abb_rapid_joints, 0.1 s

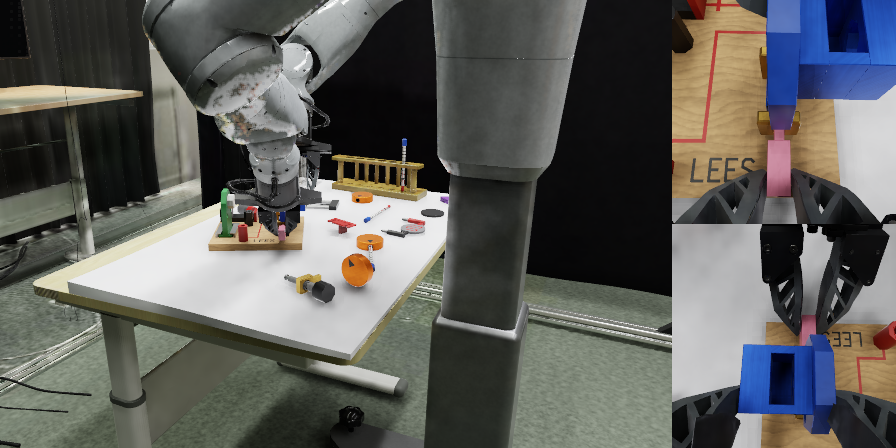R joints -7 -49 -38 -69 35 -22 51, 391 -187 90, -22 44 -87, 89 45 1, 48. L joints 39 -73 6 -80 -63 38 10, 375 -112 34, 22 -45 -87, -89 -46 1, 12. Camera -139 736 389, 41 -85 -32, -90 -43 0
T_ROB_R: MoveAbsJ [-7.3,-49.2,-38.4,-69.2,34.7,-22.2,50.6], vmax, fine, tool0;
T_ROB_R: g_MoveTo 47.9;
T_ROB_L: MoveAbsJ [38.6,-72.8,6.1,-79.6,-63.1,37.8,10.5], vmax, fine, tool0;
T_ROB_L: g_MoveTo 11.6;

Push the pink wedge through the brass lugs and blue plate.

T_ROB_R: g_MoveTo 3.2;
T_ROB_L: MoveAbsJ [38.4,-74.0,6.0,-78.2,-63.3,38.0,10.1], vmax, fine, tool0;
T_ROB_L: g_MoveTo 0.0;
